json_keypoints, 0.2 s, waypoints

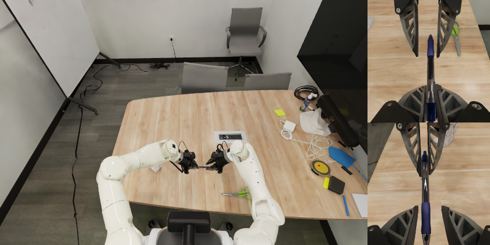R 469 -115 156, 1 64 -77, 100 -1 0, 27. L 466 -39 157, 1 -65 -76, -100 -1 0, 10. Camera -84 2 1196, 66 3 -75, 3 -100 -2
{"right": {"points": [468.6, -192.1, 247.7, 445.7, -115.1, 155.5, 493.0, -115.5, 155.6]}, "left": {"points": [465.0, 39.2, 248.3, 451.0, -39.0, 157.1, 481.0, -38.8, 157.2]}}

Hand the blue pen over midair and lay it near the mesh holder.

{"right": {"points": [467.7, -205.0, 262.8, 444.2, -128.0, 170.5, 492.6, -128.4, 170.6]}, "left": {"points": [465.0, 39.2, 248.3, 456.0, -39.0, 157.1, 476.0, -38.8, 157.2]}}
